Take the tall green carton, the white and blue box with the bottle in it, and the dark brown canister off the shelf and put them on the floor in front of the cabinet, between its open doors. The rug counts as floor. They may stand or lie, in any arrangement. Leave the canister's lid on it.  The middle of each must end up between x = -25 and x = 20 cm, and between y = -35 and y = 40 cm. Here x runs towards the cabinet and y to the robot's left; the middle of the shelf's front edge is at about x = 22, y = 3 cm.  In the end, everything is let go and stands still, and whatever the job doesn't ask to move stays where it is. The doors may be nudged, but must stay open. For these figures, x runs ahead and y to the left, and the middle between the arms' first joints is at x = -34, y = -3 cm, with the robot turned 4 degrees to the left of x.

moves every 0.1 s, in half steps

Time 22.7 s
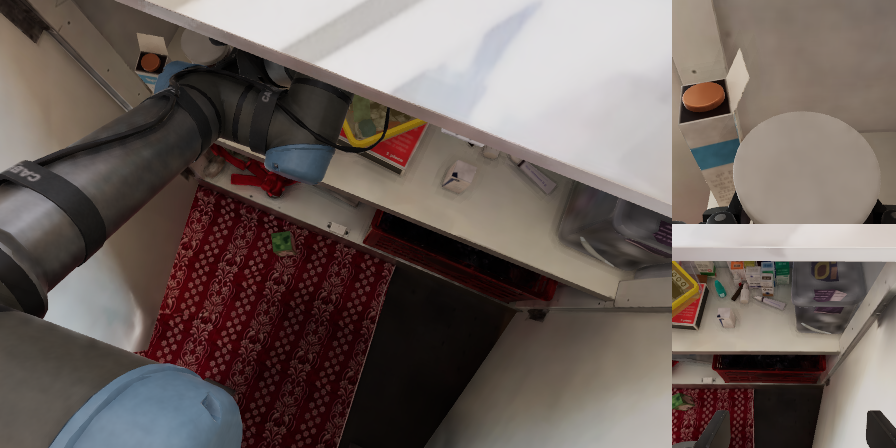C581 R568578221520585548592500461088 L450658349426556538546500589066

L514496463500506500490
L520492419500512500490
L520492391500518500490
L513498359500522500490
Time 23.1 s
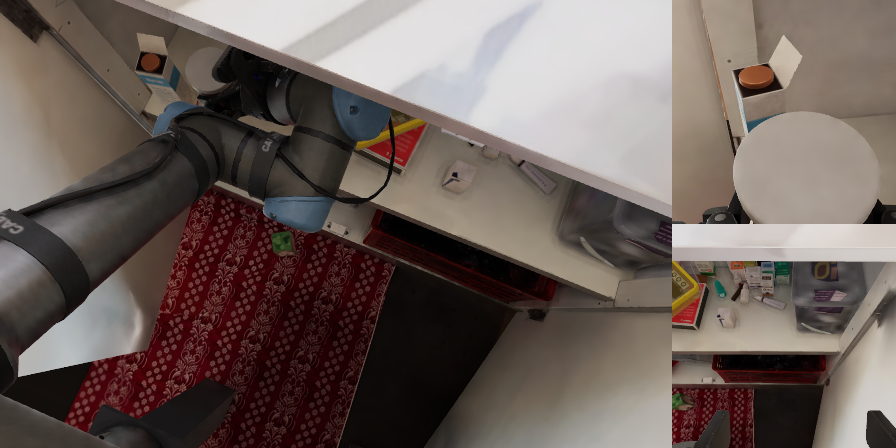C581 R568578221520585548592500461088 L453657334430556544553500585066

L510504354499524498490
L510526354499526498490
L513542359500528500490
L521580382500528500490
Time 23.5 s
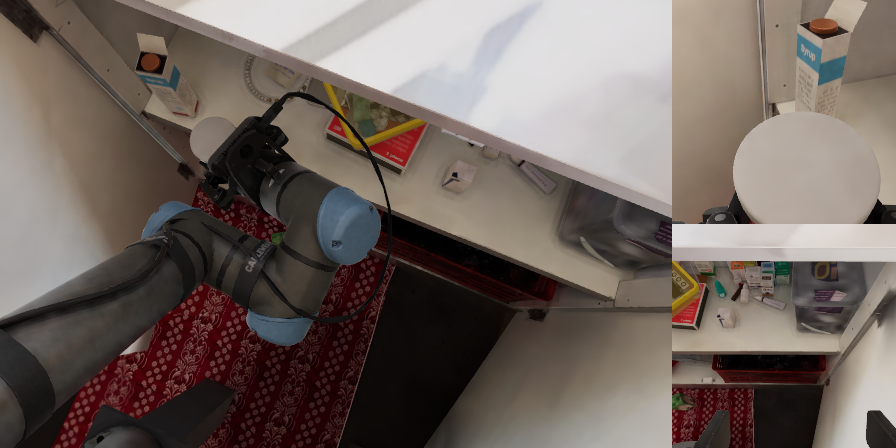C581 R568578221520585548592500461088 L455662308438556555566500575066

L530602400498530501490
L540630433498528501490
L545640448498528501490
L547648466500524500490
